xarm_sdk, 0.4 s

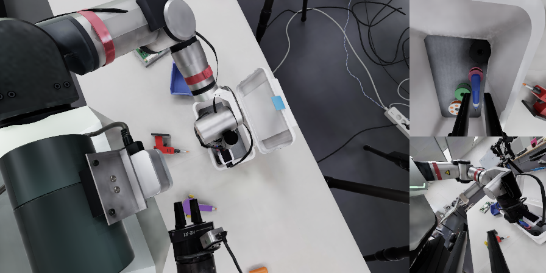R 109 -75 314, 22 97 -11, 75 -24 -62, 33. L 267 82 66, -2 0 -100, -100 -1 2, 21. Camera 182 -23 918, 6 14 -99, 91 -40 0
right.set_servo_cartesian([109.0, -74.6, 313.6, -100.0, -50.9, -5.2])
right.set_gripper_position(326)
left.set_servo_cartesian([266.5, 82.4, 65.5, 179.0, -0.3, -89.5])
left.set_gripper_position(204)

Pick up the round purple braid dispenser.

right.set_servo_cartesian([108.9, -74.6, 313.5, -100.0, -50.7, -5.2])
right.set_gripper_position(335)
left.set_servo_cartesian([268.8, 81.4, 87.2, 179.1, -0.4, -89.3])
left.set_gripper_position(192)
